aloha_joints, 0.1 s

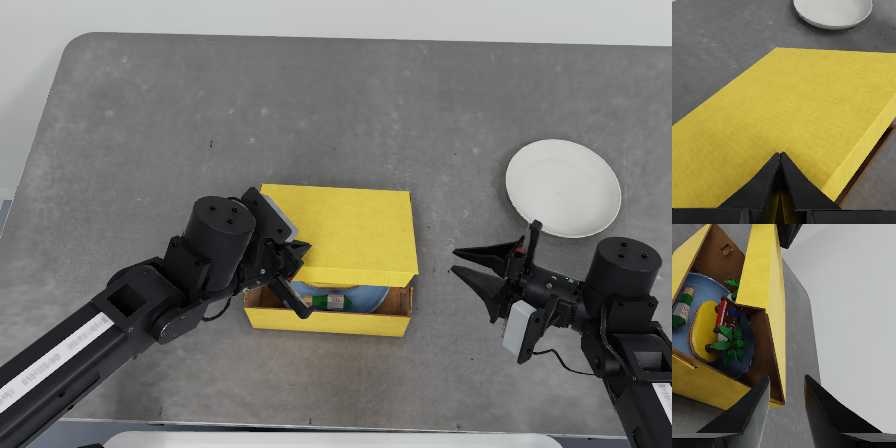R joints 0 54 34 -10 -56 -88, 267 -164 206, 49 82 -29, 55 -3 84, 22. L joints -39 75 61 -26 7 8, 285 38 201, 49 -58 -65, -77 -63 -2, 0. Camera -1 -2 848, 45 0 -89, 0 -100 0
[-0.682, 1.305, 1.066, -0.453, 0.126, 0.147, 0.00, 0.003, 0.945, 0.602, -0.182, -0.970, -1.537, 0.25]

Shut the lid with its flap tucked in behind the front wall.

[-0.709, 1.283, 0.942, -0.378, 0.111, 0.126, 0.00, -0.013, 0.931, 0.620, -0.216, -0.977, -1.559, 0.25]
